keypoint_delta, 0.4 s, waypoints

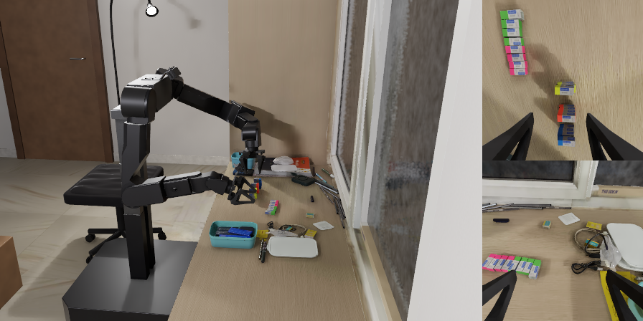R 45 708 1538, 94 34 -10, -9 -3 -100, 99. L 52 686 1746, 6 98 -20, -96 11 27, 57. Camera 813, 0 34 94, 100 0 0

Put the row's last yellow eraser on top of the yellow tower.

done
